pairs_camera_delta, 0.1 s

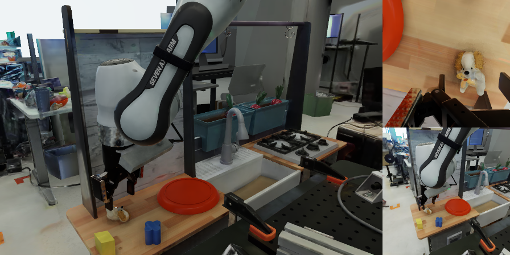R -179 181 691, -8 91 40, -54 30 -79, 71. Camera 454, 0 -95 -32

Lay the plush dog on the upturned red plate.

position x=-7 y=+4 z=+2 rotation rx=-0.5 ry=-0.5 rz=+2.0 grip=-1
